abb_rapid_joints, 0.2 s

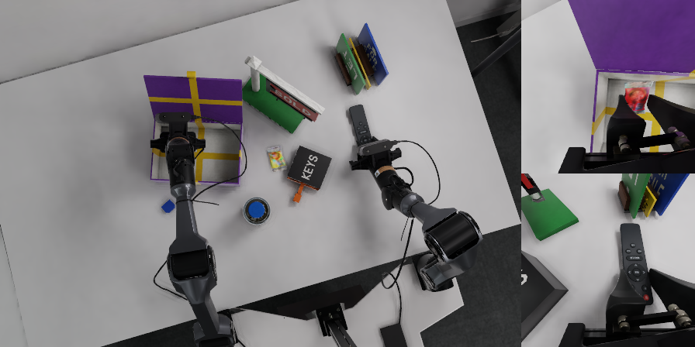R joints 16 103 -30 24 -28 -9, 371 -234 17, 73 0 -68, 0 -100 0, 39. L joints -7 124 -100 10 48 4, 521 264 66, 39 8 -92, -24 -95 -19, 40. Camera 223 105 1470, 10 -2 -99, -27 -96 -1
T_ROB_R: MoveAbsJ [16.1,102.8,-30.1,24.2,-28.2,-8.7], vmax, fine, tool0;
T_ROB_R: g_MoveTo 39.3;
T_ROB_L: MoveAbsJ [-7.5,124.0,-100.3,9.7,47.6,3.5], vmax, fine, tool0;
T_ROB_L: g_MoveTo 40.0;

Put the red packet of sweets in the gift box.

T_ROB_R: g_MoveTo 24.6;
T_ROB_L: MoveAbsJ [-7.3,124.5,-99.5,10.1,46.4,3.3], vmax, fine, tool0;
T_ROB_L: g_MoveTo 20.4;
